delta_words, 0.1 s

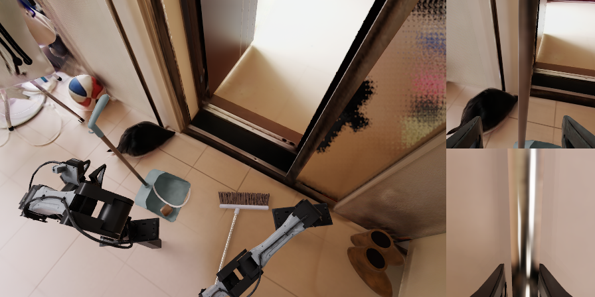R -76 1299 -99, 2 99 -11, -95 5 30, 24. L -449 740 334, 26 27 93, 96 0 -27, 58. Camera 1314, -2 88 47, 100 2 0

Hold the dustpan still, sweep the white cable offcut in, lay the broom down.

R away 1 tipleft 1 open 25 L right 0 tipaway 0 open 1
